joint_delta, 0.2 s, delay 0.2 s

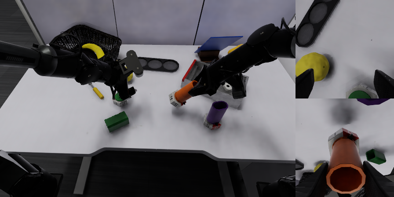R joints 17 93 -53 47 51 92, 284 -112 133, 9 56 -82, -96 28 9, 42. L joints -30 91 -42 19 3 25, 346 108 93, 60 -30 -74, -78 -44 -45, 75. Camera -93 16 536, 63 4 -77, 5 -100 -1

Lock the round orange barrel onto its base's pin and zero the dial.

R550522427385542536458 L512438512347654603501
